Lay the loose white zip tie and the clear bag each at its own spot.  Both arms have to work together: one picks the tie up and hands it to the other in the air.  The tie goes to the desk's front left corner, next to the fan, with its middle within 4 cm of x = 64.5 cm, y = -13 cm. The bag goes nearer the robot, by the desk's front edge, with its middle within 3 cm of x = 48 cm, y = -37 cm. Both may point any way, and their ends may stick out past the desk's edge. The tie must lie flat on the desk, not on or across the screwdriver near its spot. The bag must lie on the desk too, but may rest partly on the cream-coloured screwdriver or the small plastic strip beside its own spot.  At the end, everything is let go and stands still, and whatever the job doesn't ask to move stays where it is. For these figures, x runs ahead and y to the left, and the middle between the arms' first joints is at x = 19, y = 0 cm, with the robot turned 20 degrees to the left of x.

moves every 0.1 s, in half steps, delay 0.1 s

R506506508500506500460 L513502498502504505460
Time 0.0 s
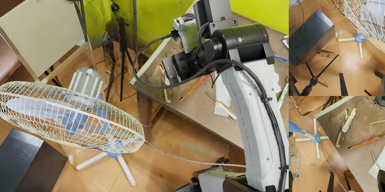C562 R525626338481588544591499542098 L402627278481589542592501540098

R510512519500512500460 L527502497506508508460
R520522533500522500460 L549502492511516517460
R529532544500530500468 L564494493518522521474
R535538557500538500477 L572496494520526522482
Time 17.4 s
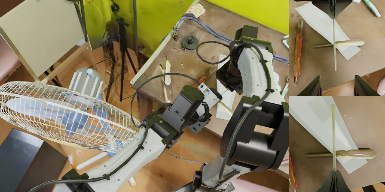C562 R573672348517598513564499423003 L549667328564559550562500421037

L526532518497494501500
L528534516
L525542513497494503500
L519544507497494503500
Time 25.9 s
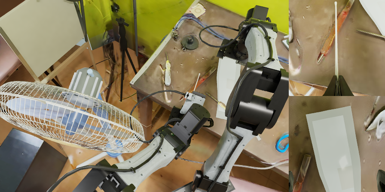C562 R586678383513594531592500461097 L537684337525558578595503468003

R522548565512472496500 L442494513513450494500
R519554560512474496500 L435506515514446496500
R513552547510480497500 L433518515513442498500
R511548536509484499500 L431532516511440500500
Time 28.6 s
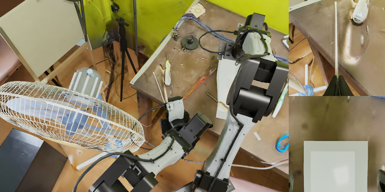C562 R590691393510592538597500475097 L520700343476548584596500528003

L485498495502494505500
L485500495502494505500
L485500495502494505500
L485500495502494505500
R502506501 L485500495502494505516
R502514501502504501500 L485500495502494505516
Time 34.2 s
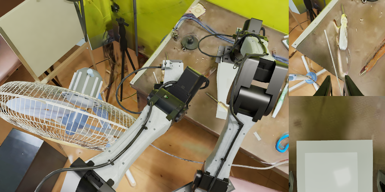C562 R590697393510591539597501474097 L518665347499571571600501501016

R499522497 L500506500
R499518497 L500506500
R499512497 L500506500
R499510497 L500506500
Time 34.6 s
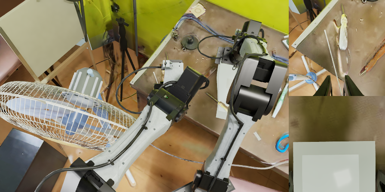C562 R590698394510591540597501474097 L518665347499571571600501501016

R498510495 L502506501
R498510495 L500506500
R498510495 L500506500
R498510495 L500506500
R498510495 L500504500
R498510495 L502506501
R498510495 L500506500
R498510495 L500506500
R496510492 L500504500
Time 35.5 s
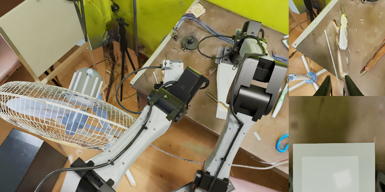C562 R591698394511591540596500474097 L518665347499571571600501501016

R496510492 L500506500
R496510492 L500504500
R494510492 L500506500
R495510490 L500504500
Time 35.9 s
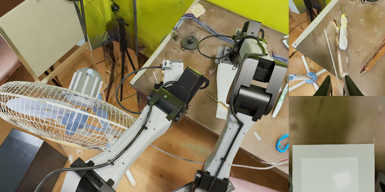C562 R591698394511591541596500474097 L518665347499571571600501501016

R498504495497500501495 L500506500
R498498499500500500495 L500504500
R498498499500500500490 L500506500
R498498499499500502490 L500506500
R498498499499500502490 L500504500
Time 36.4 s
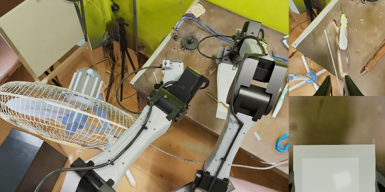C562 R591698394511591541596500474091 L518665347499571571600501501016

R498498499499500502495 L500506500
R498498499499500502495 L500504500
R498498499499500502495 L502506501
R498498499499500502505 L502506501
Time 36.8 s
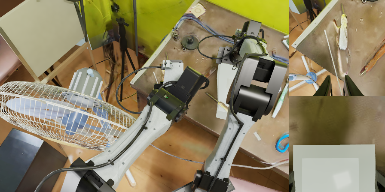C562 R591698394511591541596500474091 L518665347499571571600501501016

L500504500
L500504500
L502504501
L502506501
L500506500
L502504501
L500504500
L500504500
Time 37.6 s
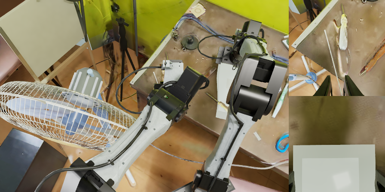C562 R590698394511591540596501474091 L518665347499571571600501501016

R504496512 L500506500
R506492524503498499500 L500504500
R511488540505496498500 L500504500
R513486547506494496500 L500506500
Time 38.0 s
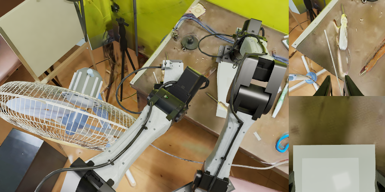C562 R591698397510591540596501474091 L518665347499571571600501501016

R517482555508490496500 L500506500
R518478557508486494500 L500504500
R516476557508480494500 L500504500
R517474553508476494500 L502504501
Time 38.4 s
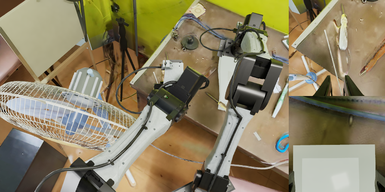C562 R593697405508590543597502477091 L518665347499571571600501501016

R508458531504476495500 L500506500
R501440509502476494500 L500504500
R480428472498468495500 L502504501
R466422447498460495500 L500506500
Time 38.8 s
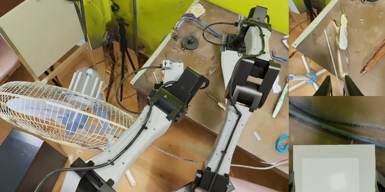C562 R594694408503590543599503487091 L518665347499571571600501501016

R455422429500456494500 L502504501
R454408426507456492500 L500504500
R458404438516458491500 L500506500
R461416444518458491500 L502504501
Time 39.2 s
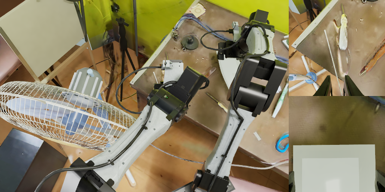C562 R586690394493593535600506505091 L518665347499571571600501501016

R461432444518456491500 L502506501
R459444441518456491500 L500506500
R474450465518466491500 L500504500
R473450467520466492500 L500506500
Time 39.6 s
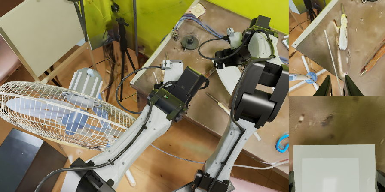C562 R579687382485593533597508522091 L518665347499571571600501501016

R469450461520466490500 L500504500
R460454439518462491500 L502506501
R470452460518468491500 L500506500
R471452462520466492500 L500504500
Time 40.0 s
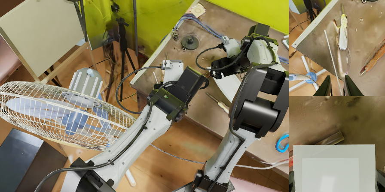C562 R573685373481593533593507535091 L518665347499571571600501501016

R467460454517464493500 L502506501
R456468433515462495500 L500506500
R453468428515458495500 L500506500
R451470428514456496500 L500504500
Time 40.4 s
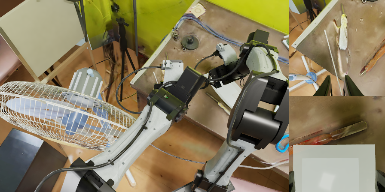C562 R568684364476592532587506548091 L518665347499571571600501501016

R451472429514456496500 L500506500
R450480427512456496500 L500506500
R449486422512456496500 L500504500
R451488429511460498500 L500504500
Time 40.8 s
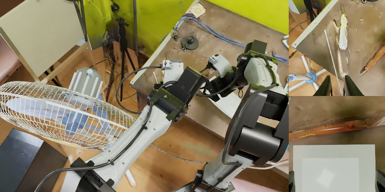C562 R561683352470591528577506563091 L518665347499571571600501501016

R453496430511460498500 L502504501
R452504432511458498500 L500504500
R460504445511466498500 L500506500
R467516461511472498500 L500504500
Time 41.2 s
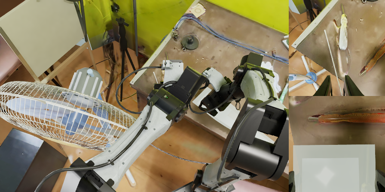C562 R555686341466591523567506574091 L518665347499571571600501501016

R475524476511476498500 L500504500
R478528484511480498500 L500504500
R483524494513484498500 L500506500
R488520504514486496500 L500506500
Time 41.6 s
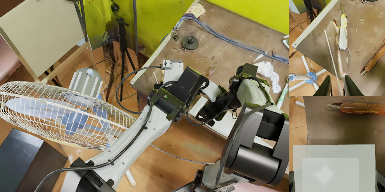C562 R553691336464591521562507578091 L518665347499571571600501501016

R488518509513488498500 L502504501
R491518507511490498500 L500504500
R490512505509490499500 L500504500
R492510506509490499500 L500504500
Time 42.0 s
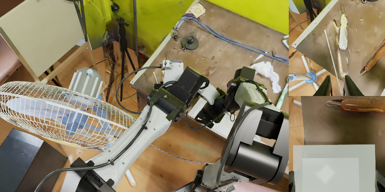C562 R553694337464591523561505579091 L518665347499571571600501501016

R493510508509490499500 L500506500
R495512509509492499500 L500506500
R495514509506492500500 L500504500
R494510506506492500500 L500504500
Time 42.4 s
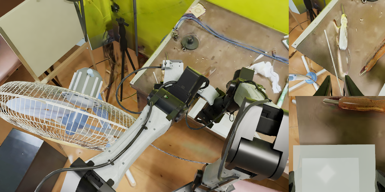C562 R553696338464591523561504579091 L518665347499571571600501501016

R494504504506492500500 L500504500
R492498504509492499500 L500504500
R492496504509492499500 L500504500
R493496502509492499500 L500504500
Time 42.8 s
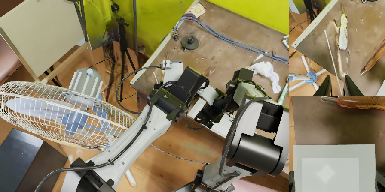C562 R554698338464591523561504579091 L518665347499571571600501501016

R491496501506492500500 L500504500
R492496499506494500500 L502504501
R492496499506494500500 L500504500
R492496499506494500500 L500504500
R492496499506494500500 L500504500
R492496499506494500500 L500504500
R492494499506494500500 L500504500
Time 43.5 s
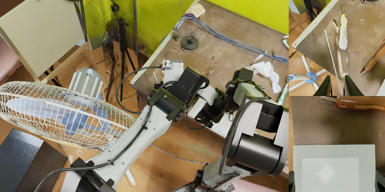C562 R553698339464590523560503580091 L518665347499571571600501501016

R494494500504494499500 L500504500
R494494500504496499500 L500504500
R493494502 L500504500
R493494502 L500504500
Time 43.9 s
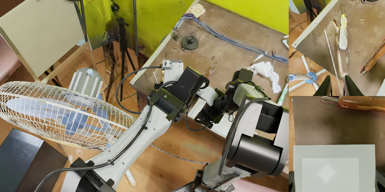C562 R553698338464590524559502580091 L518665347499571571600501501016

R493494502 L500504500
R493494502 L500504500
R493494502 L500504500
R495494502
R497494501 L500504500
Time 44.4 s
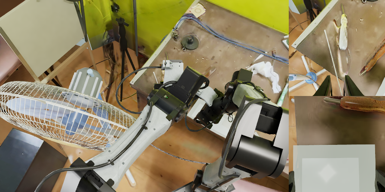C562 R553698338464590524559502581091 L518665347499571571600501501016

R501496503
R501496503
hold
hold
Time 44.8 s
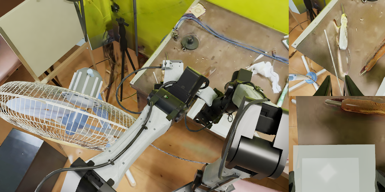C562 R552697338464590524558502581091 L518665347499571570600501501016

hold
hold
hold
R501500503500500500514
R501502503500500500507
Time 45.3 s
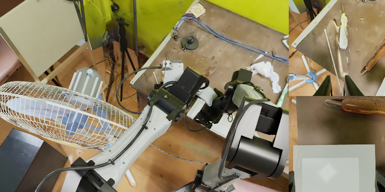C562 R552697338464590524558502581092 L518666347498571570600501501016

R504486501500500500505
R506472502
R512448502
R520426505
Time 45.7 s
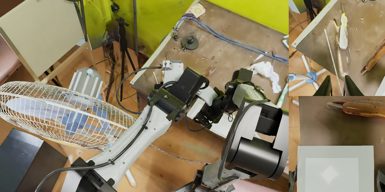C562 R552694339463590525557501582097 L518666347498571570600501501016

R531412503
R540406495494502500500
R543414488491502501500
R538424482489500502500
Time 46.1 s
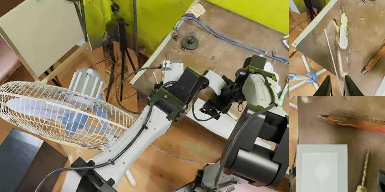C562 R558679343465589529558496582097 L518666347498571570600501501016

R529442478488500504500
R523458478488500504500
R512482479485500505500
R507498481485500505500
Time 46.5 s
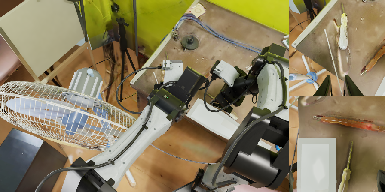C562 R562669343465589529557496582097 L518666347498571570600501501016

R503508484488502504500
R506510489489502502500
R507510492490504503500
R507510492490504503500
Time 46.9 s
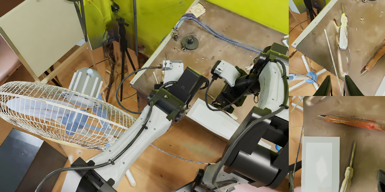C562 R562669342464589527556498582097 L518666347498571570600501501016

R509510493491504501500
R509510493491504501500
R508510494493504502500
R508510494491504501500
R508510494491504501500
R508510494493504502500
R508510494491504501500
R508510494491504501500
R508510494493504502500
R508510494493504502500
R508510494491504501500
R508510494491504501500
R508510494491504501500
R508510494491504501500
R508510494491504501500
R508508494493504502500
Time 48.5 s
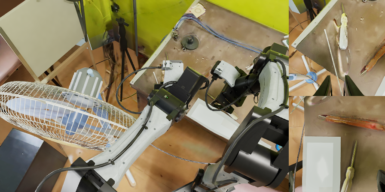C562 R562670341463589526557500582097 L518666347498571570600501501016

R510504497
R508500496
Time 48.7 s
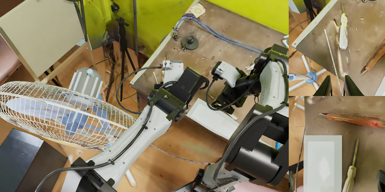C562 R562670341463589525557501582097 L518666347498571570600501501016

done
